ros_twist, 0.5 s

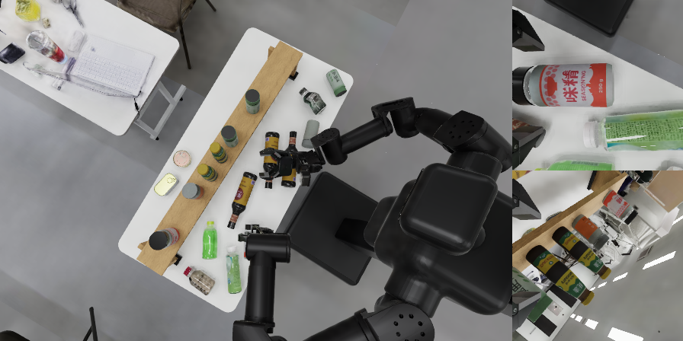R 464 34 190, 82 57 10, 37 -66 65, 87. L 345 283 70, 19 10 -98, 85 47 22, 90. Camera 397 176 1124, 7 -12 -99, -86 -51 0

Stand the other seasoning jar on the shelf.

right_twist: {linear: {x: 0.000, y: 0.000, z: 0.000}, angular: {x: 0.00, y: 0.00, z: 0.00}}
right_gripper: {position: 0.087}
left_twist: {linear: {x: 0.016, y: 0.009, z: -0.084}, angular: {x: 0.00, y: 0.00, z: 0.01}}
left_gripper: {position: 0.090}
